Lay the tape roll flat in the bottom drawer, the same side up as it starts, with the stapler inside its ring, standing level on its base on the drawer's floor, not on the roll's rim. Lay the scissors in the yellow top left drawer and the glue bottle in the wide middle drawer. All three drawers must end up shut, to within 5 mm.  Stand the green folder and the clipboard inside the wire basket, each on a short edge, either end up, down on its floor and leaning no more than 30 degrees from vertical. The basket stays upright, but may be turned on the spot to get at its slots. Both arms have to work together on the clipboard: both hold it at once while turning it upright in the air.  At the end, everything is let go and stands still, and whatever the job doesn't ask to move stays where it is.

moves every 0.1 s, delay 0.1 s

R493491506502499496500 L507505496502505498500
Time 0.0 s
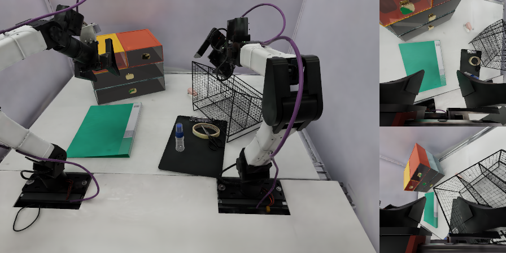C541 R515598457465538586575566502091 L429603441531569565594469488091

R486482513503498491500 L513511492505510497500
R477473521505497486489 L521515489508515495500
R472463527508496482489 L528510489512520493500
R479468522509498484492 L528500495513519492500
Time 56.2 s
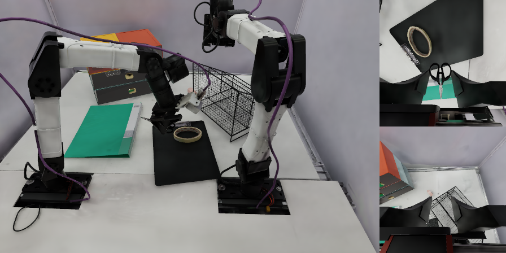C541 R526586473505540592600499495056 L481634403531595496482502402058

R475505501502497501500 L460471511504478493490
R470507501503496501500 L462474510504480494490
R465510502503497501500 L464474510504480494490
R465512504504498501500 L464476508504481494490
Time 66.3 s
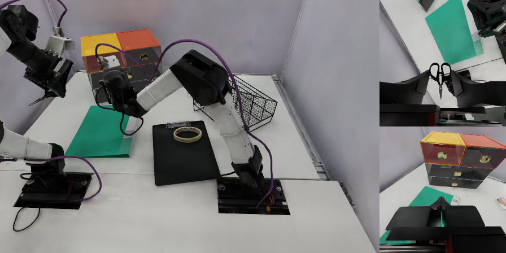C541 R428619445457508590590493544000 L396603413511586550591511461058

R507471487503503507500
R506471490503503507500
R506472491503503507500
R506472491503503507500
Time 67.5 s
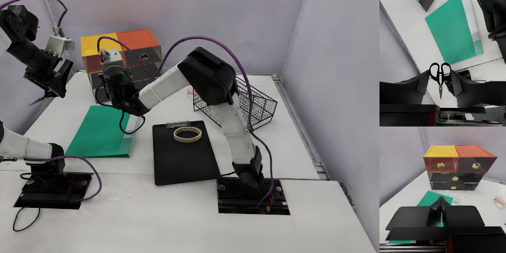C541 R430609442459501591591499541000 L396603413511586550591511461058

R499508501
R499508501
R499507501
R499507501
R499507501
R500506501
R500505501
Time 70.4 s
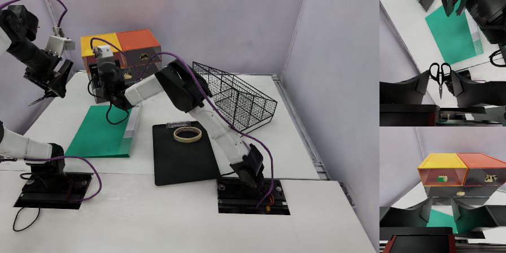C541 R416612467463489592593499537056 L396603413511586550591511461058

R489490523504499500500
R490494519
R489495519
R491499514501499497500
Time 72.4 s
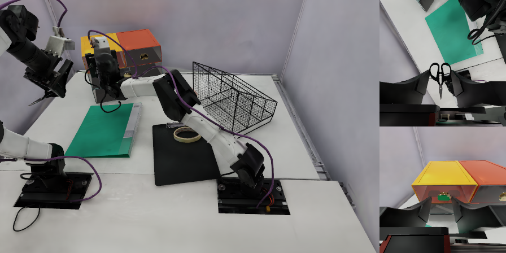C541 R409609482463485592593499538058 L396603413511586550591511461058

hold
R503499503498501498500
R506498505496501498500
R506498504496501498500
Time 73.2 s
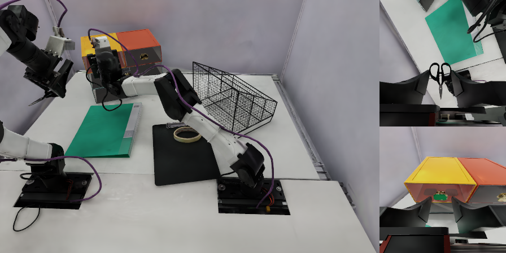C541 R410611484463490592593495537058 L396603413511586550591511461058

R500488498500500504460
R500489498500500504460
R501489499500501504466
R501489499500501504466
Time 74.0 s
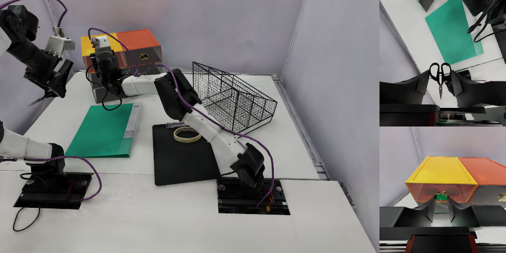C541 R411611483462491592593495537035 L396603413511586550591511461058

R518493457501501503490
R514492467502501504490
R514492466503502504490
R515493464503501504490
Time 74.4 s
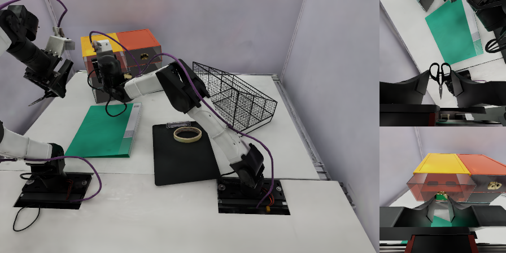C541 R415611472462493592592495538035 L396603413511586550591511461058

R513493468503502504490
R515493464502502503490
R515495464503502503490
R514494468502501503490
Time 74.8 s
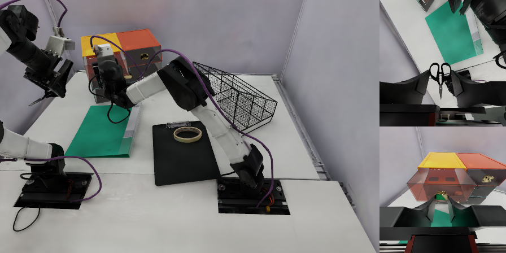C541 R419611463462492592592496538035 L396603413511586550591511461058

R514495468502502503490
R513496471503501503490
R513497471503501503490
R512497474502501502490
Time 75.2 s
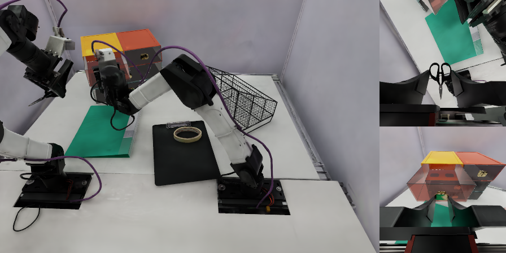C541 R422611454462492592592496538035 L396603413511586550591511461058

R510497478502502502490
R509497481502501502490
R509497483502501502490
R508497484502501502490
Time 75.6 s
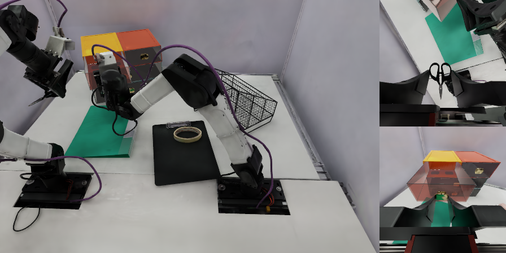C541 R424611449462491592593496538035 L396603413511586550591511461058

R508497485502501502490
R508497485502501502490
R508498485
R507497487
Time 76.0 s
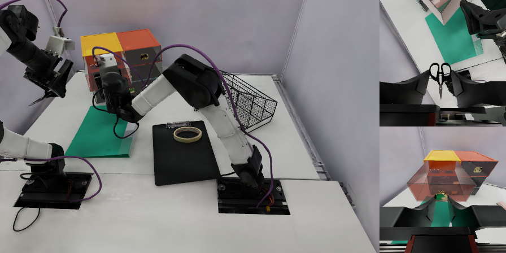C541 R425612446462491592593497538035 L396603413511586550591511461058

R506497490
R505497492
R505497493
R505497493
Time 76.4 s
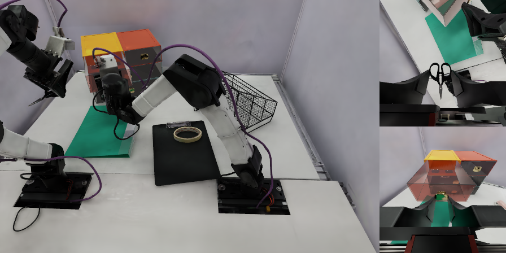C541 R426612445462491592593497537035 L396603413511586550591511461058

R504497495
R503496497
R502496500
R502496501
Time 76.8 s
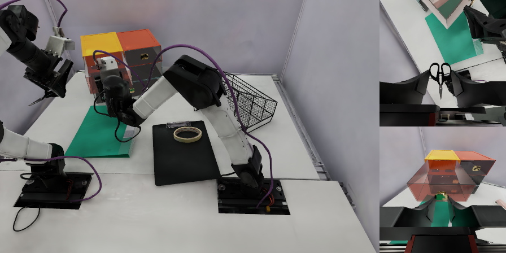C541 R426612443462490592593497537035 L396603413511586550591511461058

R502496501
R501497501
R501498501
R501499501
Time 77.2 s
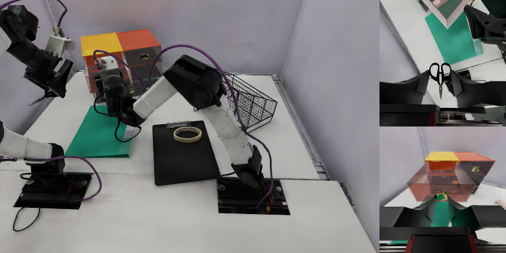C541 R426611443463489592593497537035 L396603413511586550591511461058

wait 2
L507495512501501498490
L513489524501503497490
L519483535502504495490
L523478544504505493490
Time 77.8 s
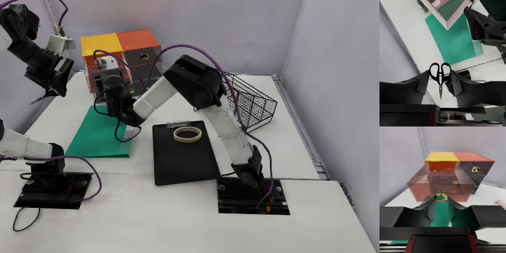C541 R426611443463489592593497537035 L396603416512586550591511460058

L525477544505505491490
L527477542505506490490
L530476541506507490490
L531476541506507489490
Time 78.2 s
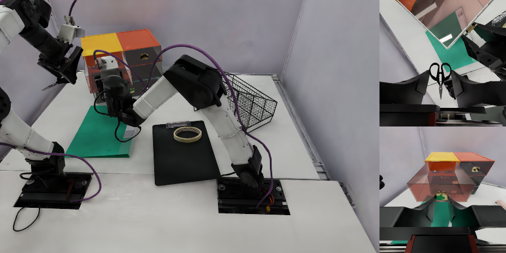C541 R426611443463489592593497537035 L401599429518586549590506456058

L532481542505508489490
L532484542504507489490
L532485542504508489490
L533486542505508488490
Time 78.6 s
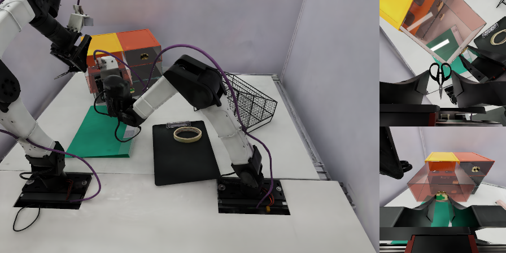C541 R427611443463489592593498537035 L407596442526583549587502451058

L533487543505508488490
L534488542505508488490
L535488543505509488490
L535489542505509488490
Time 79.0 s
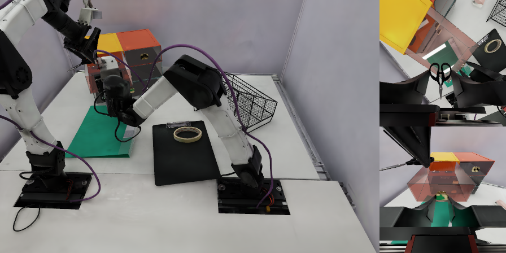C541 R427611443463489592593498537035 L414595456535580549584496446058

L535489541505509488490
L531498534503508490490
L528507527502507492490
L522517515500505495490
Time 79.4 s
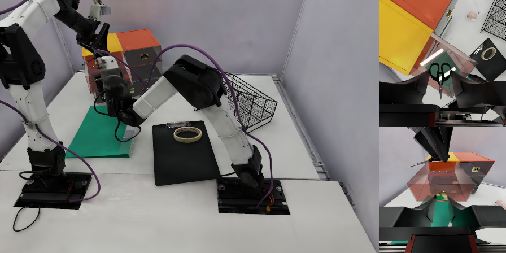C541 R427611443463489592593498537035 L420596468543576549581492441058

L518522508499504497490
L514529502497503499490
L512531501496503501490
L510521502498502501490
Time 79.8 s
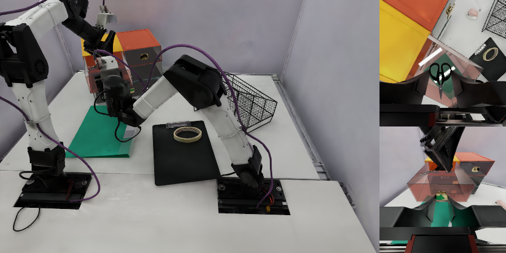C541 R427611443463489592593498537035 L422605470544578545579490440058

L509518503499502502490
L507518503499501502490
L506520502498501502490
L506516502498501502490
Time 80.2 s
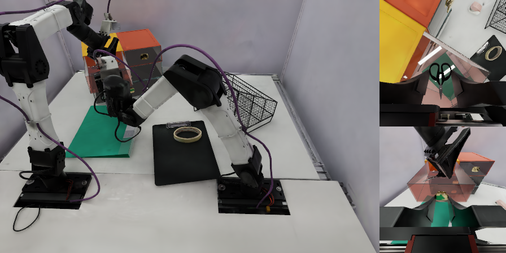C541 R427611443463489592593498537035 L423611470543579543579490440058

L506513502
L506511501499501502490
L506512500
L506509500498502501490
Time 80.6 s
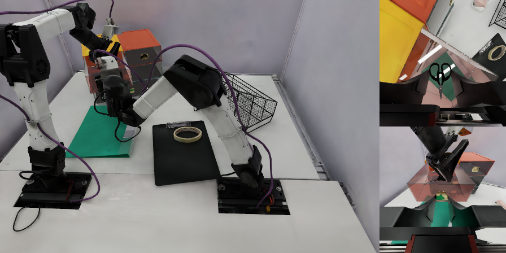C541 R427611443463489592593497537035 L423614471542581542579490440058

L506510500
L506510500498502501490
L506510500498501502490
L506509499
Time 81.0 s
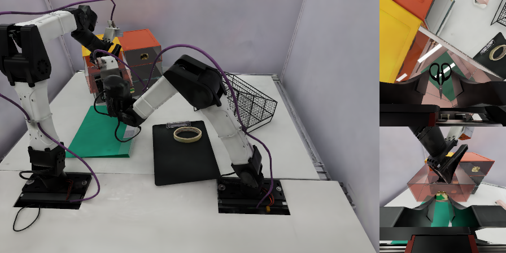C541 R427611443463489592593497537035 L423617471541582541579490440058

L506508499
L506506499
L505504499499501500514
L505504499499502500513
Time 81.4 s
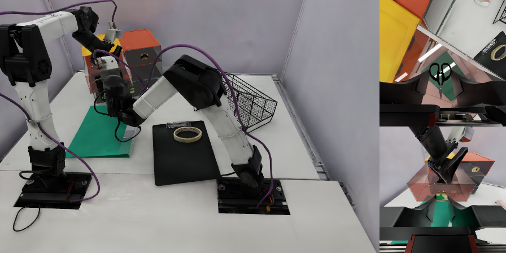C541 R427611443463489592593497537035 L423618471540582540580490440058

L506504499499502500512
L505503499
L504503499
L503503498
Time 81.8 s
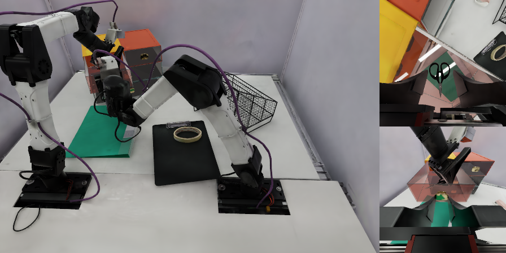C541 R427611443463489592593497537035 L424618471540582540579491440070

L501503498
L501503498
L501502498
L501502498
L501502498
L501502498
L501502498
L501502498
L501502498
L501502498
L501502499
L501502498
L500502498
L500502498
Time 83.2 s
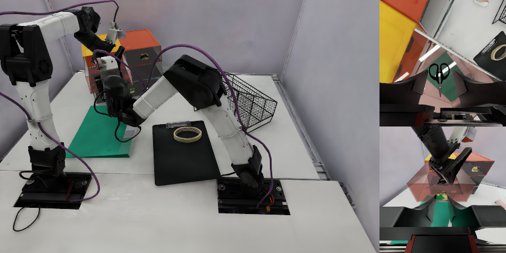C541 R427611443463489592593497537035 L424618471540582540579491439070

L500502498
L500487498501500497500
L500473498504500495500
L501458498506500493500
L499444500509499492500
L498440504512498492500
L491440497513498492500
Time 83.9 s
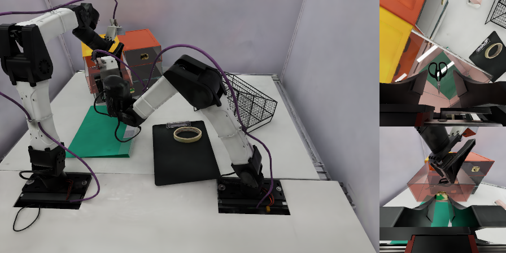C541 R427611443463489592593497537035 L426613470545581538577487437070

L483443486513498492500
L480446484512497493500
L475450476513497495500
L473461468512498497500
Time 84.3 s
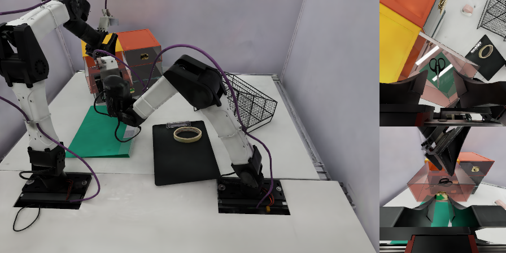C541 R427611443463489592593497537035 L424604467549577541577485438070

L469473462509499498500
L474476473509499499500
L475477475510499499500
L475479473510500500500
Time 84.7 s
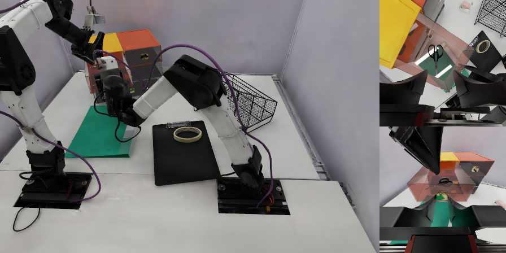C541 R427611443463489592593497537035 L417600457549576543578484439070

L471482465508499500500
L475479474509499501500
L477482472508496502500
L479488469505493504500
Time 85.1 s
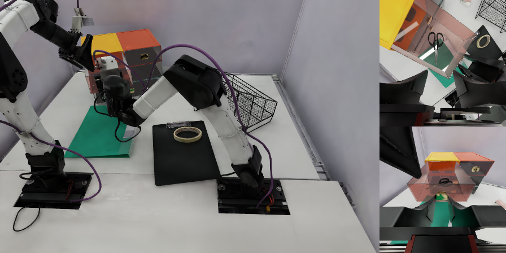C541 R427611443463489592593497537035 L410599448549576544579484441070

L476494465503489504500
L474495465501484507506
L472497466499479509506
L474501470497475511508
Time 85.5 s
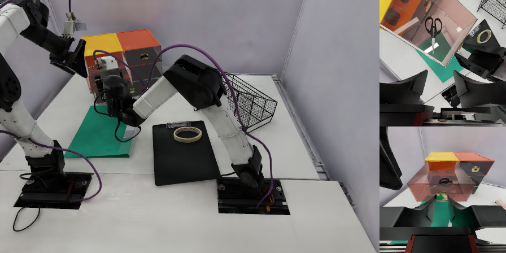C541 R427611443463489592593497537035 L407601437544578544583483446073

L475505472495472511500
L476506475494471512506
L478506477494470512500
L479506478494470512506
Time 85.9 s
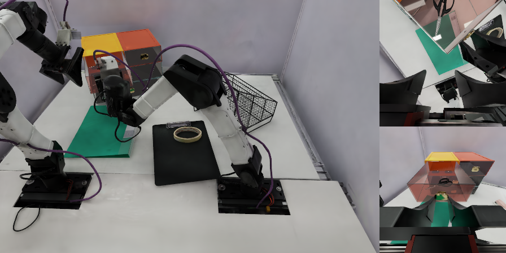C541 R427611443463489592593497537035 L402605429528586542593486465081

L478506478495469512500
L478505479496470512505
L479503480497472512500
R495498514 L482499487500478509500
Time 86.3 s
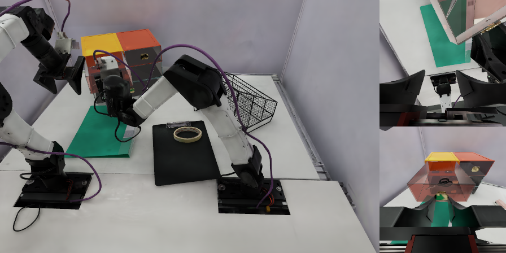C541 R427611443463489592593497537035 L399610422511593535599493488087

R490497527 L485495493503484507500
R484496539 L487493499506489505500
R480503548 L490492501507492504500
R482512545500498495490 L491492501507494504500
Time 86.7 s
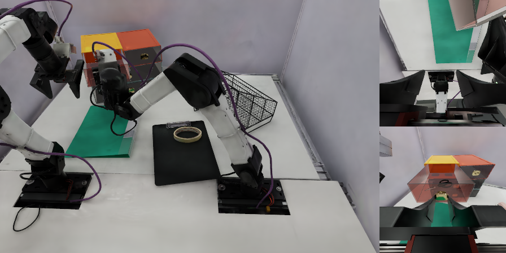C541 R424606448464488593593501536035 L398611419504595531600496499088

R483512544500498495490 L491491502507495504500
R483511544500498495490 L492491503507496503500
R484511541500498495490 L494494504505497502500
R484510544501498495490 L497497505503498501500
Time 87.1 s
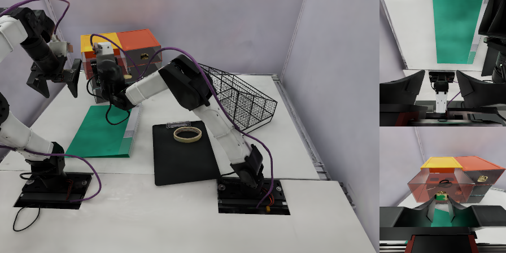C541 R418606461465488593593501535035 L396609418501594535600499502088

R484510545501497495490 L498499505
R484509542501498495490 L500499504
R485508541501497496490 L500500503
R486507538501497496490 L500500502
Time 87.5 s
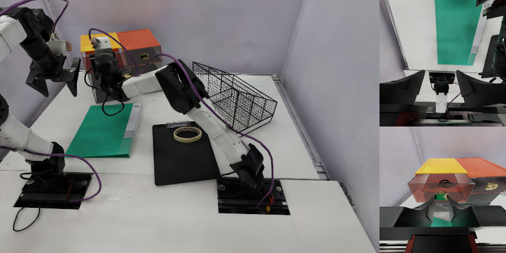C541 R414607473465489593594501535035 L395609419499593537600500503088

R490507529501497496490
R492508524501497496490
R493507519501497496490
R494507515501497496490
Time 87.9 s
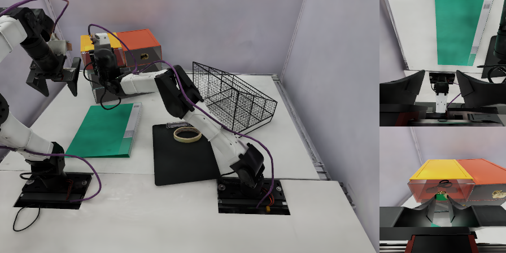C541 R411606480465490593594501535035 L395609419499593537600500503088

R495508512502497497490
R497508508502497497490
R497508507502497497490
R497508507502497497522
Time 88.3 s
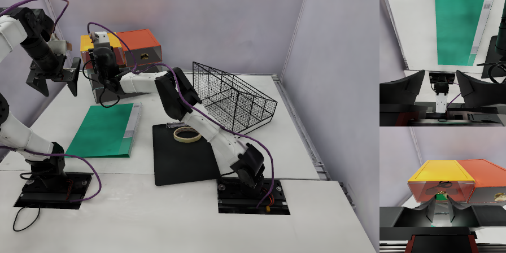C541 R410606482465490593594500535035 L395609419499593537600500503088

R497509507502497497522
R498508506502497497522
R496517503500497495500
R492529499497497491500
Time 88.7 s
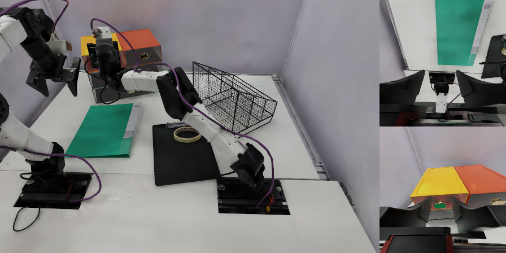C541 R411601484466484593594504535056 L395609419499593537600500503088

R493529499497498492500
R495527499496498492500
R495525499496498493500
R496523499496499494500
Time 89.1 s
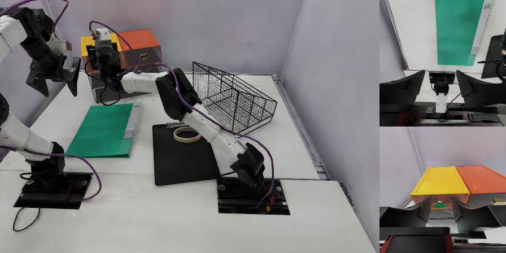C541 R411602484465484592593501536057 L395609419499593537600500503088

R499521493496499495500
R502521487496499495500
R504517484496499496500
R505490485
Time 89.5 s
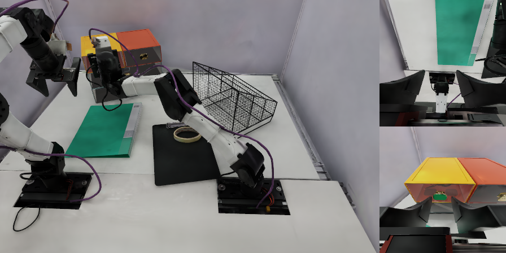C541 R411615484463493593593495537057 L395609419499593537600500503088

R506456486505501508500
R505438485507501512500
R506436483507501512500
R505438482507501512500
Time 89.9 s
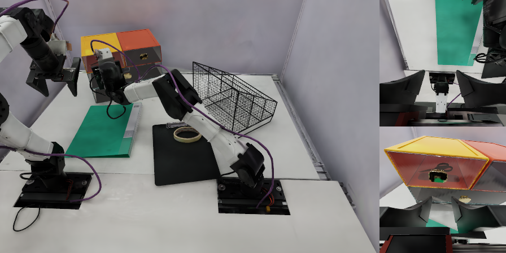C541 R413624482463499593592490537057 L395609419499593537600500503088

R504442481507501511500
R503446481506501511500
R502449484506501510500
R502449487506501510500
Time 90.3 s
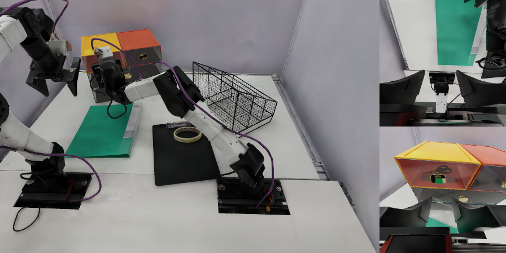C541 R413621480462497592592491538057 L395609420499593537600500503088

R503448489506502510500
R503449490506502510500
R504449490505502510500
R503451491505502509500
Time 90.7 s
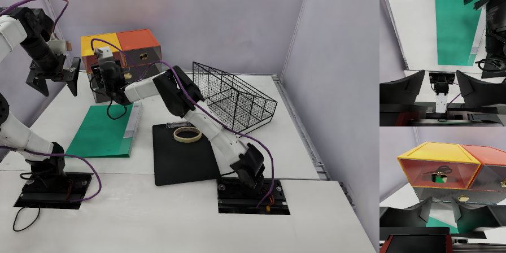C541 R413620479462496592592492538057 L395609420499593537600500503088

R502459493504501508500
R502473497503501505500
R502493500
R501508502
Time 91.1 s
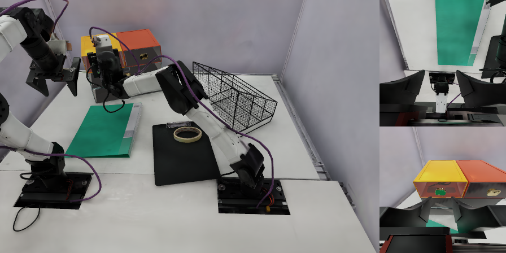C541 R414606476463487592593499537057 L395609420499593537600500503088

R500513502498500498500
R499513502498500498500
R499512502
R499512502
R499512501
R499512502
R499511502
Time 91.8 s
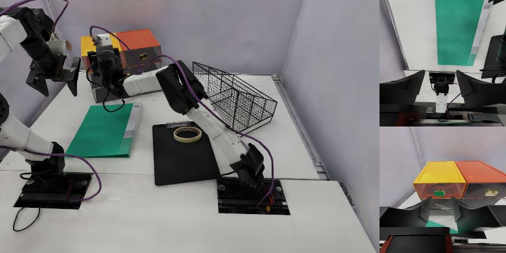C541 R414605476464487593593499536057 L395609420499593537600500503088

R499510502
R499509502
R499508501
R500505501
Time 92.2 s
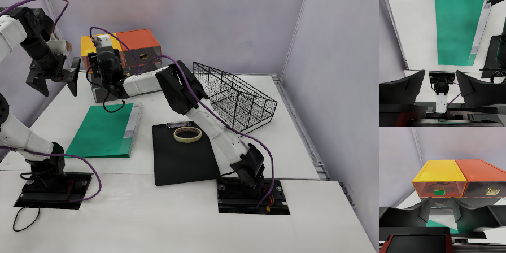C541 R414607476464489593593498536057 L395609419499593537600500503088

hold
R500498500
R500497500
R500497500
R500497500
R500497500
R500497500
R500497500
R500497500
R500498500
R504501491504497497500
R509505482507493493500
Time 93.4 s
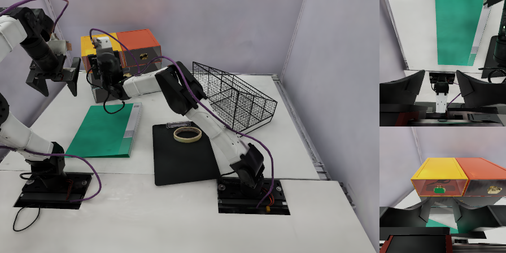C541 R414609477464489593593498536057 L395609419499593537600500503088

R515509471511489488500
R518493464515486488500
R518469461520484491500
R516455460524482494500
